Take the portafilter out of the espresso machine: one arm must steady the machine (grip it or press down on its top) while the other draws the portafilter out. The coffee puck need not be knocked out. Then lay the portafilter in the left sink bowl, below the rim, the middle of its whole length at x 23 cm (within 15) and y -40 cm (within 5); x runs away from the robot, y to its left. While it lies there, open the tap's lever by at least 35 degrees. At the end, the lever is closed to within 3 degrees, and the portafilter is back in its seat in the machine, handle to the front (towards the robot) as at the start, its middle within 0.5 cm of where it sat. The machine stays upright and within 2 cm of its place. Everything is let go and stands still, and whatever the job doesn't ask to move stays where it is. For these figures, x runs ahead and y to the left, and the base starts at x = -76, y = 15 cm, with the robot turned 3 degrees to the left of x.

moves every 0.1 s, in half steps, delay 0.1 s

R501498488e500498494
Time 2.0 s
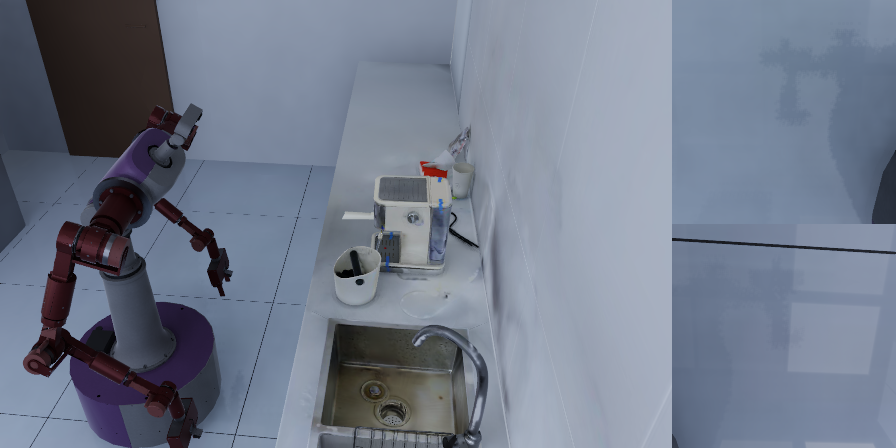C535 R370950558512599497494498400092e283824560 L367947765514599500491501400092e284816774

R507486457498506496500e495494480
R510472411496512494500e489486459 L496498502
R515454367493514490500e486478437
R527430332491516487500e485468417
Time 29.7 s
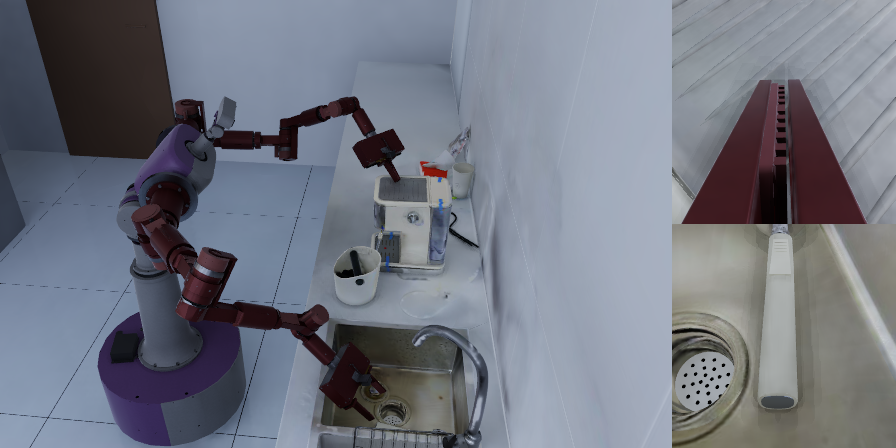C535 R522842514569566472462500407091e415725498 L545754678548563439421501438000e447753772

R517532493
R502508500
hold
hold
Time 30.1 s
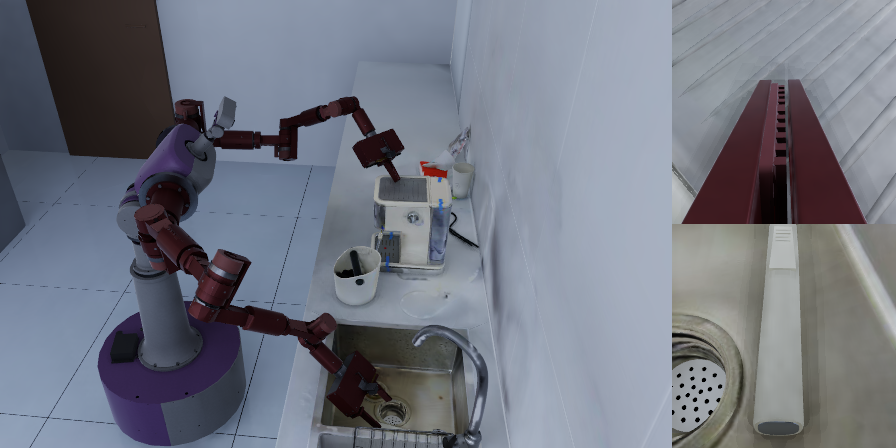C535 R526846513569566472463500407089e422729502 L545754678548563439421501438000e447753772

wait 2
R516518495502500500495
R533536489504500500495
R544552484504500500489
R550560482502500500490
R543554486502500500486
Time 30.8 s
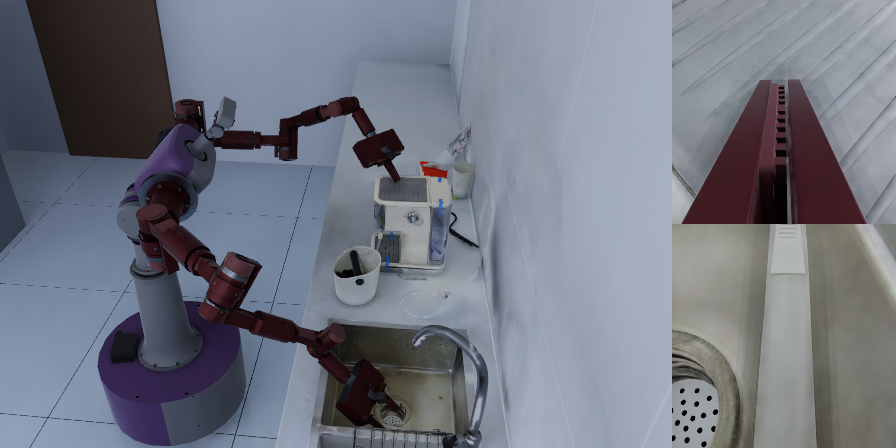C535 R535856510569567473462502407074e427735505 L545754678548563439421501438000e447753772

R537546491502498500488
R531536489500498500486
R527530490500500500489
R514518497
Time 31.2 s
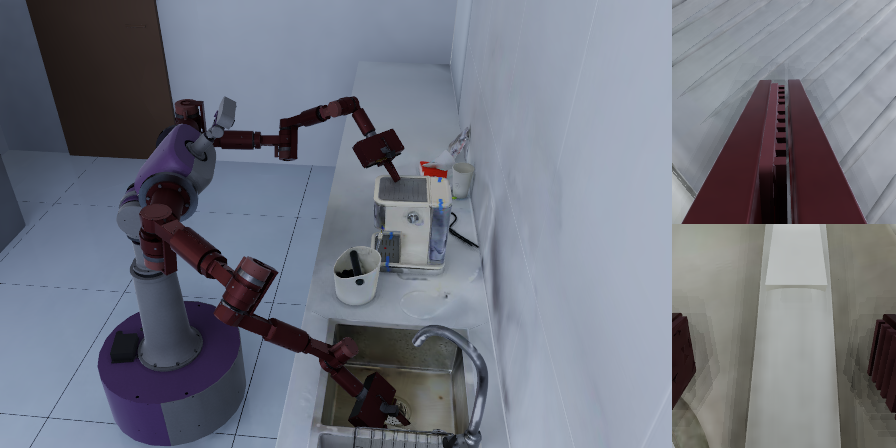C535 R542863507570567474463502407057e433740509 L545754678548563439421501438000e447753772

R502506500
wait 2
R500500498
R501500494
R501500494500502500460
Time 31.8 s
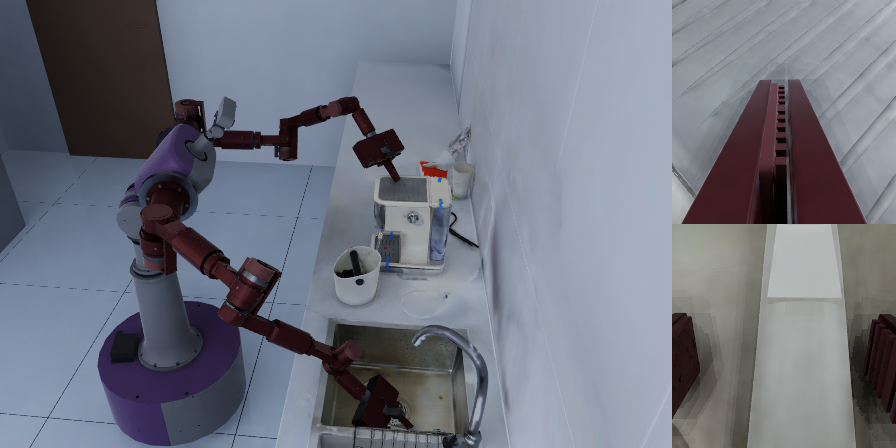C535 R542863508570567475463503407045e434741510 L545754678548563439421501438000e447753772

R500500498500500500460
R500500500500500500466
R500500500500500500475
R500500500500500500476
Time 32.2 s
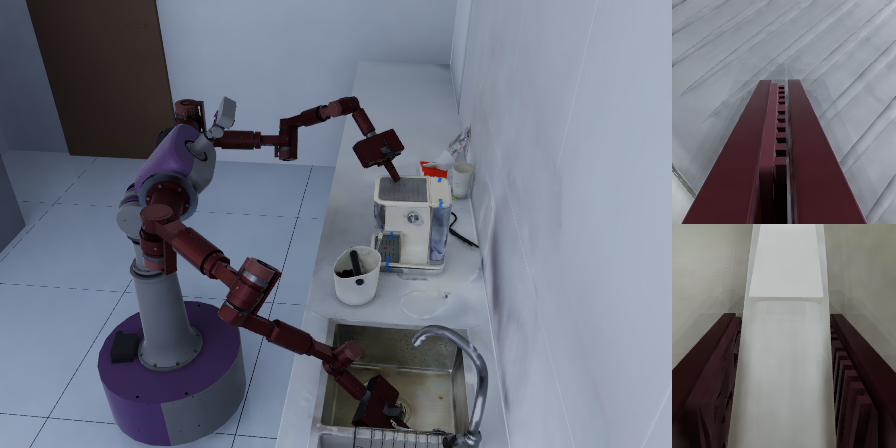C535 R542863507570567474463503407025e433740510 L545754678548563439421501438000e447753772

R500500500500500500476
R496478504
R490454505
R471432510
R454418518498500500490
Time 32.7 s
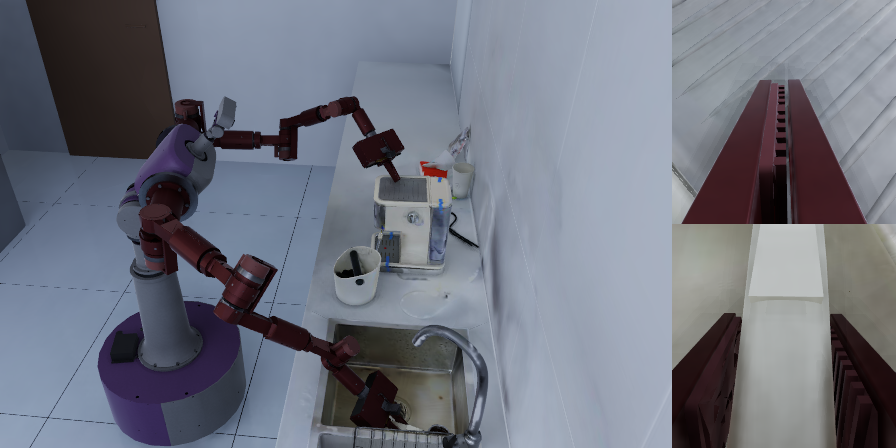C535 R537853509569567474463502407025e427733506 L545754678548563439421501438000e447753773

R442412525
R433412528
R439406535498500500490
R442406543
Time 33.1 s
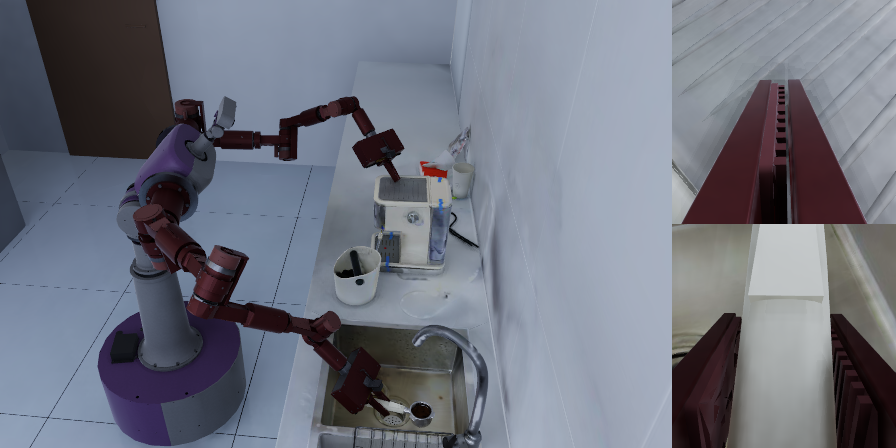C535 R523834516569567473463500407025e415723499 L544754678548563439421501438000e447753773

R455402556498498498490
R462404565e451482484
R477404576500496498490e472482494
R488406587500494498490
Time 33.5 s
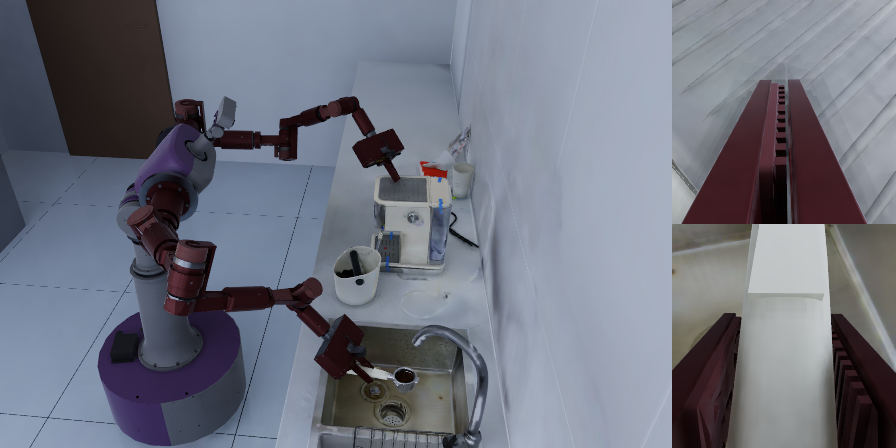C535 R515814531570567474465500407025e407716497 L545754678548563439421501438000e447753773

R496406592498492498490
R498408594500492498490
R498410594500492498490
R498412596498492498490
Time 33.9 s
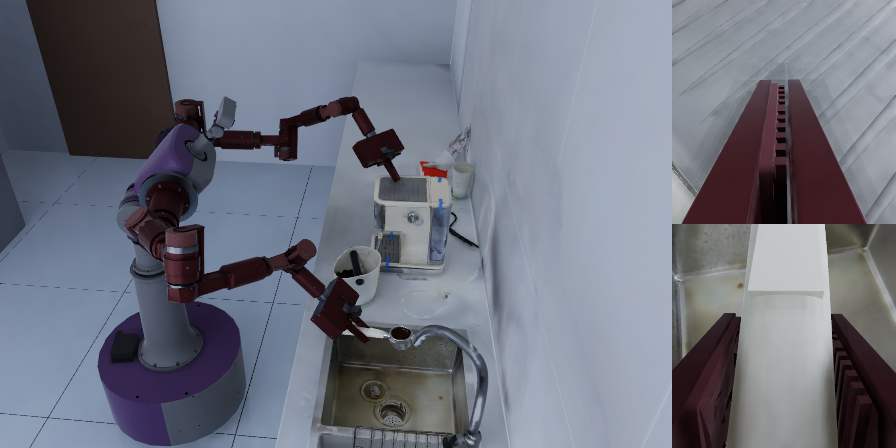C535 R514794551572566477470500405025e411708502 L545754678548563439421501438000e447753772

R493420604498494498490
R486428609500494498490
R480440615500492498490
R474452618498494498490
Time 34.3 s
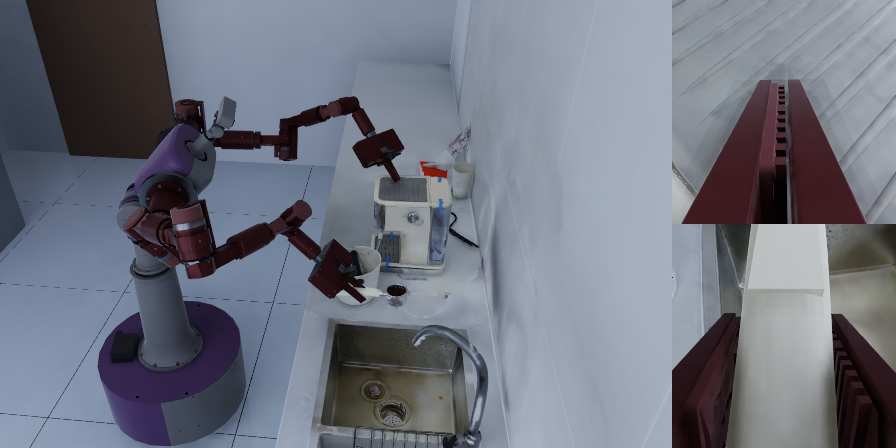C535 R511780575573565480474500404025e420699513 L545754678548563439421501438000e447753772

R468466620498494498490
R463476623
R459488623e557450609
R455496625498496500490e554454619
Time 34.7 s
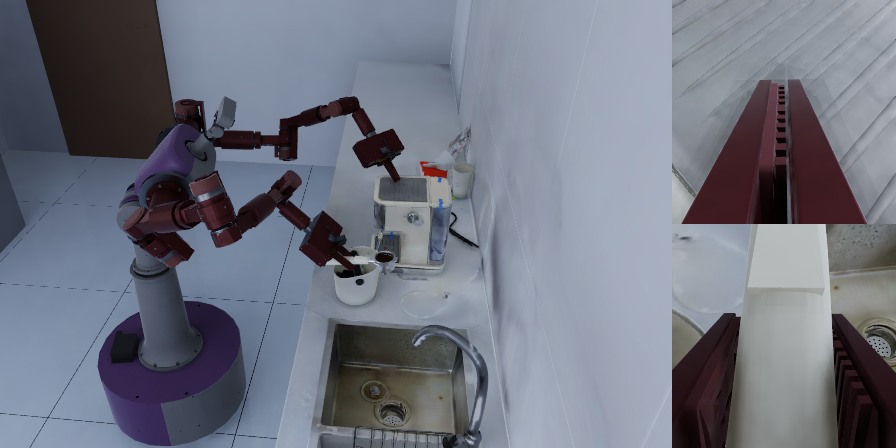C535 R502776602574565482476500403025e432690533 L545754678548563439421501438000e447753772

R453498622498494500490
R453500622
R457500625500496500490
R461500625
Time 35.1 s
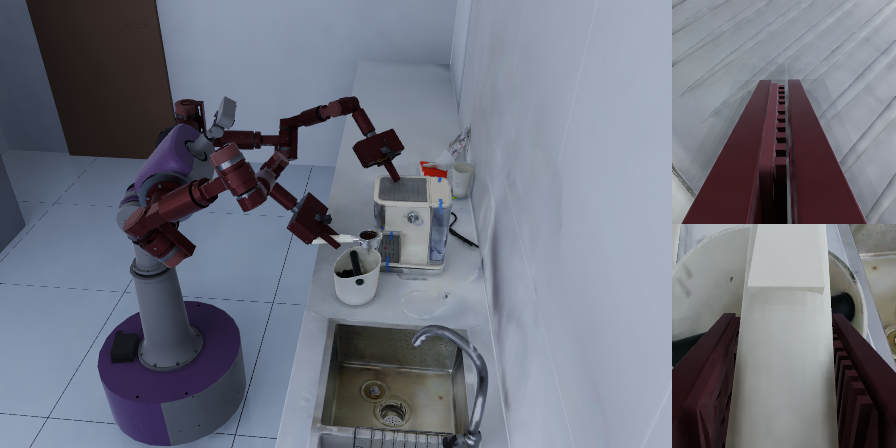C535 R493776625575564484478500402025e440685556 L545754678548563439421501438000e447753772

R469500628498494502490e519490630
R477502630498494502490e509494625
R489506628500494500490
R495514626
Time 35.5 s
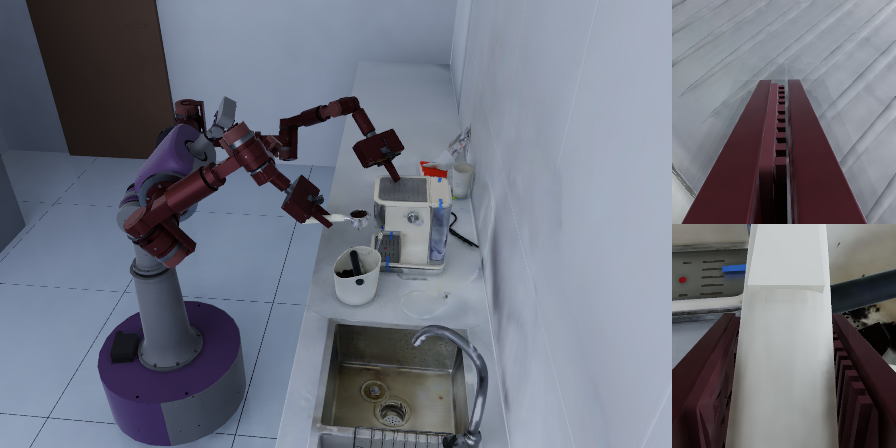C535 R489776656575565486482500402025e445687585 L545754678548563439421501438000e447753772

R498540610502498504490
R498564596501498510490
R499578576501500512490
R501586562501504512490
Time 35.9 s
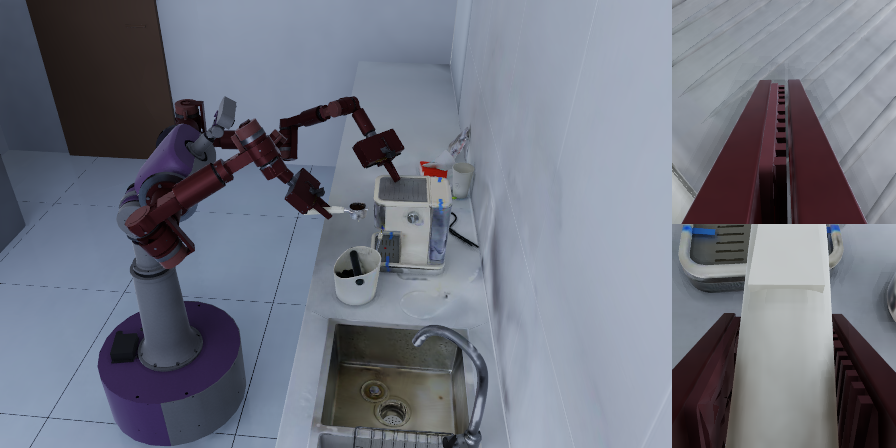C535 R489787674571569488483500402025e449696600 L545754678548563439421501438000e447753772

R521564536501502508490e526566528
R543536512e526552496
R530514501
R506504501
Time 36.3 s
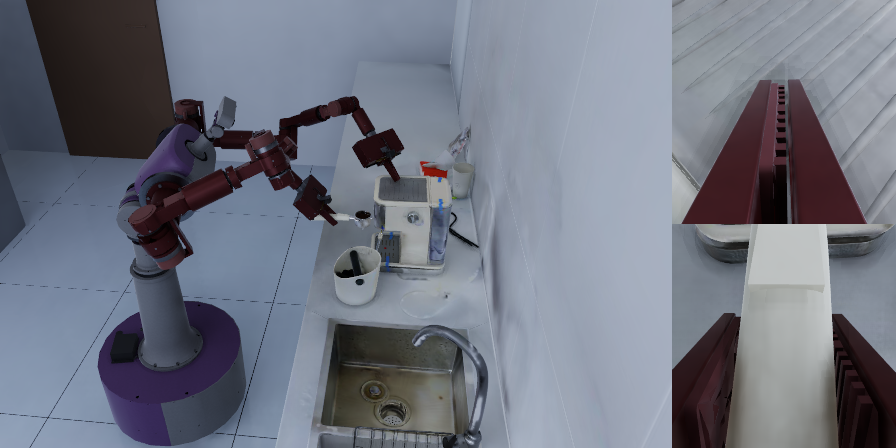C535 R494797679569572487482500402025e452705606 L545754678548563440422501438000e447753773

hold
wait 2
R525500494 L500504500
R549500490 L502506500
R566500486 L502506500
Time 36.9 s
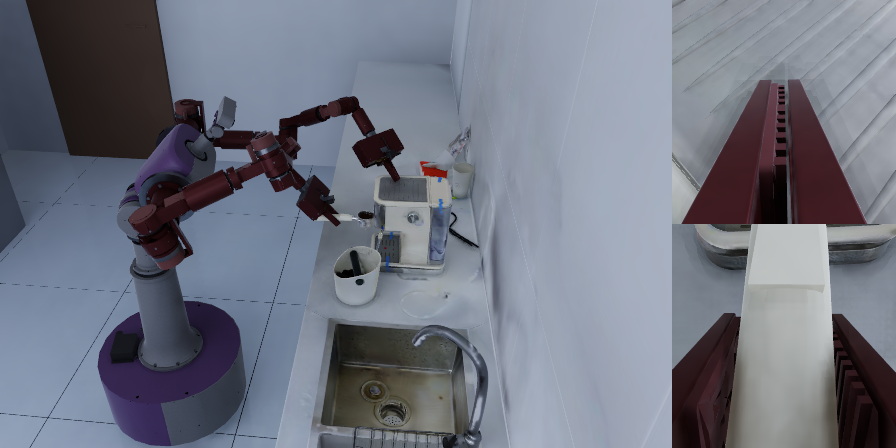C535 R501796678569572488483500402025e454707604 L545754678548563439422500438000e447753773

R576502485 L500506500
R570502484e516528477 L500508500
R559502487e516530479 L500510500
R549502490 L498508500
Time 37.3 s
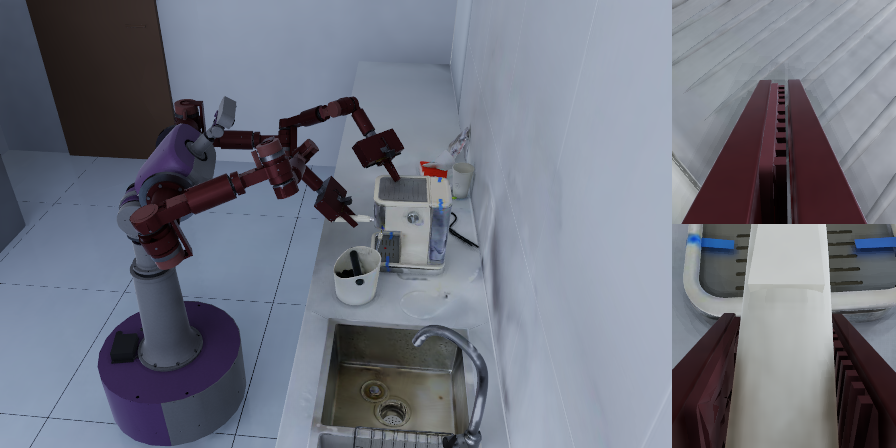C535 R515797675569572488482500402025e456710600 L545754678549562439422501438000e446754773

R543502492 L500506502
R522502496 L500506502
R504500498 L498506500
L500506502
